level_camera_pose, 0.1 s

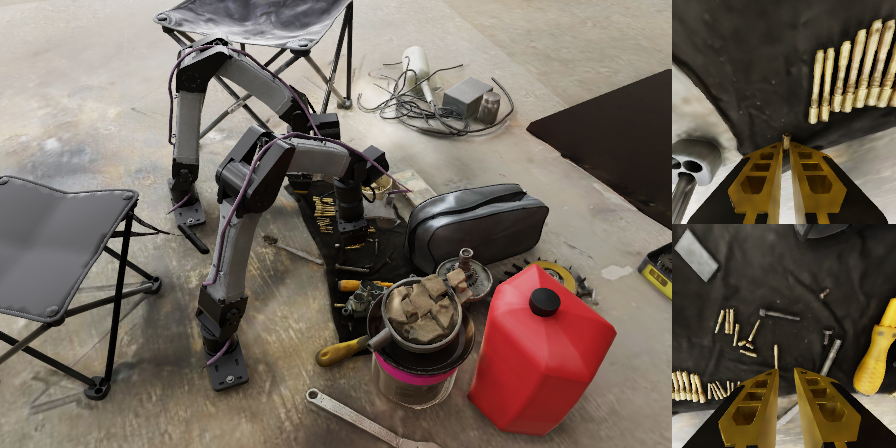R 46 920 887, 12 99 4, 15 2 -99, 16. L -84 954 1103, 3 100 -3, -11 -3 -99, 7. Camera 967, 0 70 71, 100 0 0
R511730472512599504515502401016 L479739526503600497489497401007

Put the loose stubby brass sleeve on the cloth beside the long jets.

R512731474510599505515503401016 L480738527506600499490499401001
